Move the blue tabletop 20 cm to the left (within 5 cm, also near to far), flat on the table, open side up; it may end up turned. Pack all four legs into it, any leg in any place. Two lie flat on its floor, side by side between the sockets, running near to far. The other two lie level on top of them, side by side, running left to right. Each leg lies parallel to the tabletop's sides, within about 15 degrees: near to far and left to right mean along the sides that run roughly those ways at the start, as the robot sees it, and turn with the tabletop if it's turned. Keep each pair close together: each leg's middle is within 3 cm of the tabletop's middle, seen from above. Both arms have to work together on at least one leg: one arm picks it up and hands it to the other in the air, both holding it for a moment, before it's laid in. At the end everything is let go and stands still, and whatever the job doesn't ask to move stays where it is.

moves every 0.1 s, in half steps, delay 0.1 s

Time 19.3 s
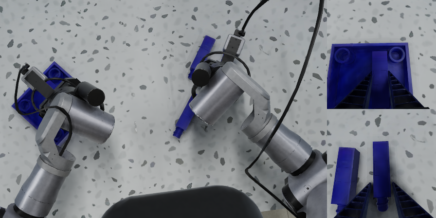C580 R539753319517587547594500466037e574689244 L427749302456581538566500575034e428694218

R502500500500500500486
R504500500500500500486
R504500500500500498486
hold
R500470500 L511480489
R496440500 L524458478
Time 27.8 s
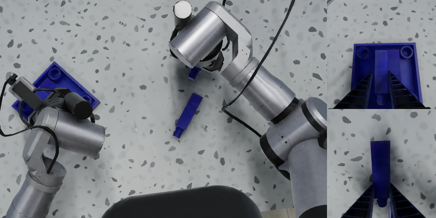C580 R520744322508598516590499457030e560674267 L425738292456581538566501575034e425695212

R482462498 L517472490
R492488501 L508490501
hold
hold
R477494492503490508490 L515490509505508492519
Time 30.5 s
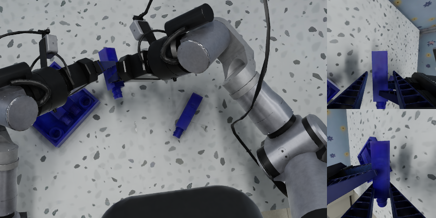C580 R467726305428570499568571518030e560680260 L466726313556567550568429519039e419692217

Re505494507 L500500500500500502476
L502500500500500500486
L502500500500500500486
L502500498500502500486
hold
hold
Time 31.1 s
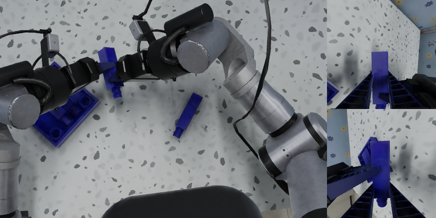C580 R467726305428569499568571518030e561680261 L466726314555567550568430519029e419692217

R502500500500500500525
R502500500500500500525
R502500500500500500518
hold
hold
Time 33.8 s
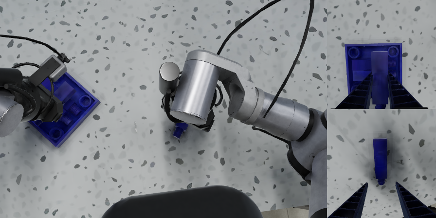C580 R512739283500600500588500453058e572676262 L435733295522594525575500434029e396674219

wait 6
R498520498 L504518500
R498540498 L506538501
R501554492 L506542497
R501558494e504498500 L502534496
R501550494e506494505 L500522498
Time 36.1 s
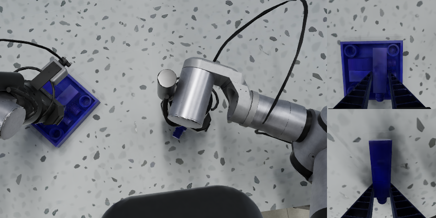C580 R511746282501600500588499453030e572675263 L434736293522594525575500434034e396675217

R483460512e493468530 L491468493
R497486510 L496492500
hold
hold
hold
R487494509503492506490 L508496503497490494519
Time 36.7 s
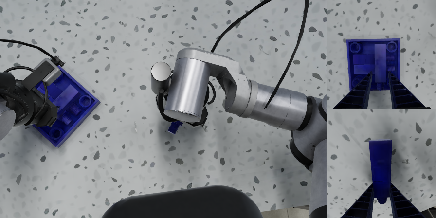C580 R508740284500600500588500453030e571670267 L433730292522594525575500434034e394672217

R474488516507486513490 L517490508491480487519
R455480528510478523490 L528482521486468479511
R441474535511470531490e515484507 L536476527484460472500
R437472534511468533490e514486505 L538476528487458471500
R436474536511468533490 L538476528487458469500
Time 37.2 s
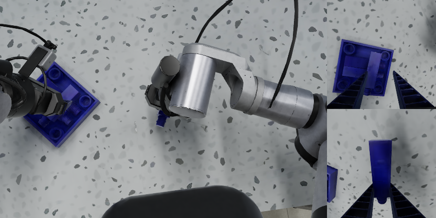C580 R496735290477597506594523476030e573669268 L440726296534591522589476461053e398675221

R436476536507468535490 L538476528489458467500e512508505
R440480537503468536490 L537474530493456467500e511512495
R438482538501470536490 L538476528497456466500
R436484536499470536490 L542478524499458464500
R436482536497472534490 L538478524501458466500
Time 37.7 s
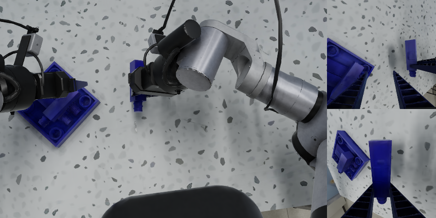C580 R480730297448586497585552505030e571669269 L450720302549581532586449496053e402679221

R440484539495474532490 L538476526503458466500
R453488532494480526490 L528480521505468472500
R468494525494486518490 L521486514506476480500
R483496514497494508490 L509492509503486492500
R493498505 L502496502
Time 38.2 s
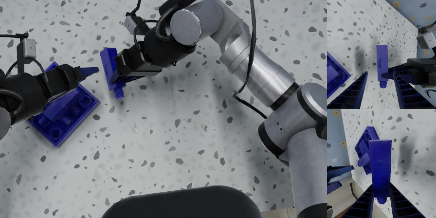C580 R468727304432571482569570519030e557668272 L457716307555567549569430518053e408687213

hold
hold
hold
L516518518
L535538533500500498500
L543542532
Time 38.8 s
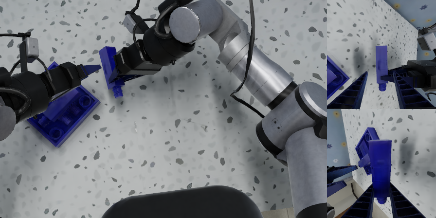C580 R467727304432571482569570519030e556667272 L459718309555567550569430519053e410688214

L533538529
L519520516500500500461
L506506505500500500461
L500500502502498500475
L500500502500498500486
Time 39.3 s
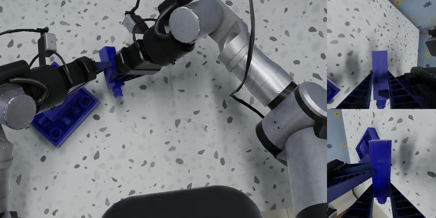C580 R467727304432571482569570519030e556667272 L465724314556567550568429519029e415689218

L500500502500500500486
L500500502500500500486
hold
hold
R500500500500500500525
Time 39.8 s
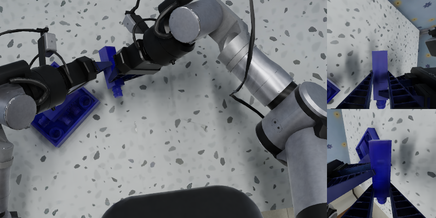C580 R467727305432571482569570519030e556667272 L465724314555567550568429519029e415689218

R500500500500500500525
R500500500500500500518
hold
hold
hold
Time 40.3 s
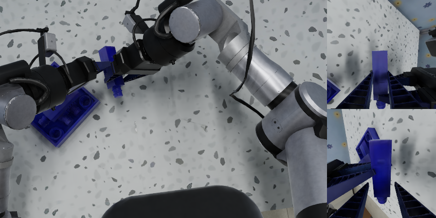C580 R467726305432571482569570518054e559667272 L465724314555567550568429519029e414689218

hold
R522480506
R541460512
R576456527515510489500 L486500495499510508490
R598460529528520479500 L475500490497520516490
R602468526539520473500 L457500484496532526490
R596478521543518472500 L448502479495542532490
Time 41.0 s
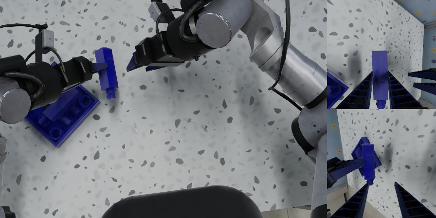C580 R487717311442581503580557520054e575663271 L460725312554574541578438509029e411685222

R575484515534512477500 L442500481499544534490
R555488509526506484500e538496481 L444500481501544534490
R528496505513502491500e517504488 L442502479505544535490
R508500499 L442502479507544535490
L444506477509544533490
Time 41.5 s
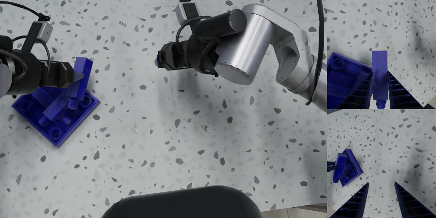C580 R499714314453585523587542524054e586661267 L446725307542587524590463476029e403675230

L444508479513544533490
L444514477515542532490
L444518475515542530490
L456516480514534521490
L469512485511526515490
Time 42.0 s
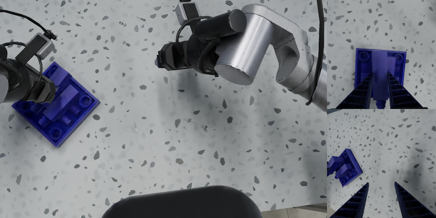C580 R499714314453585523588542524054e587660267 L432728302525594524579494439029e396670227

L485508491505512509490
L496504496
hold
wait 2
L500522498
L500542496
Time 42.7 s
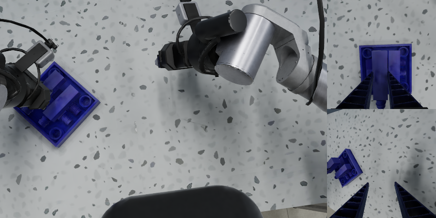C580 R499714314453585523588542524054e587660267 L429730301522594526574501433029e394670223

L505544490
L507536493
L504524496
L500514496
L500506498500500500514
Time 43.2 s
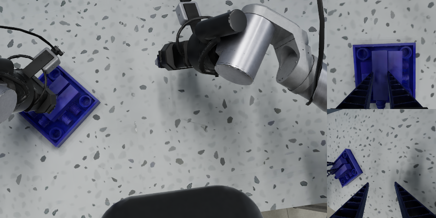C580 R499714314453585523588542524054e587660267 L429738300522594525574501433029e396672222

L500504498500500500505
hold
hold
hold
hold
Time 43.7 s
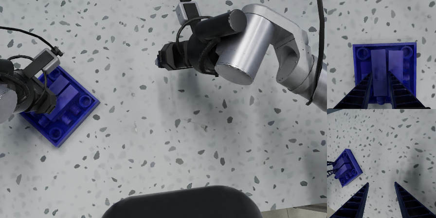C580 R499714314453585523588542524054e587660267 L429738300522594525574501433034e395672222

hold
L497476494
L489452487
L485420489500500500536
L489400489500500500536
L492408497502502500522
L494432499
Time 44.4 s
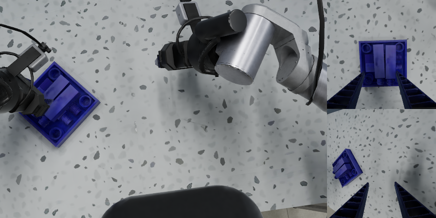C580 R499714314453585523588542524054e587660267 L427722297523594525574500433067e391666221

L496466500
L498488502
hold
hold
hold
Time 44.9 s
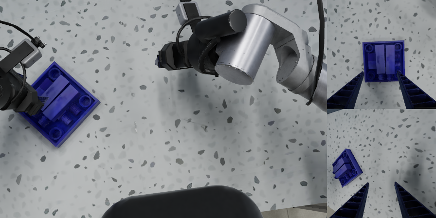C580 R499714314453585523588542524054e587660267 L427715297523594525574500432069e390663222

hold
hold
hold
hold
hold
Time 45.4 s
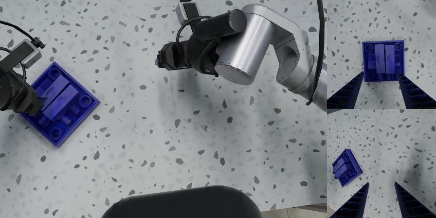C580 R499714314453585523588542524054e587660267 L427715297523594525574500433069e390663222

hold
hold
hold
hold
